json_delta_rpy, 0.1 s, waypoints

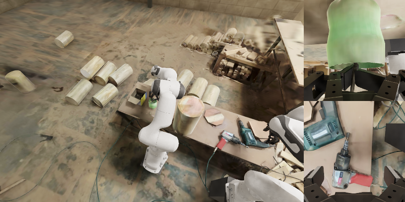R 325 -320 299, -2 1 -100, -100 -1 2, 85. L 410 545 112, -87 4 -50, -7 -100 4, 0. Camera -280 228 1181, 52 24 -82, 41 -91 -1

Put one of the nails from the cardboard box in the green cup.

{"left": {"position": {"x": 1.6, "y": 3.7, "z": 6.8}, "rotation": {"roll": 2.2, "pitch": 0.7, "yaw": -0.4}}}
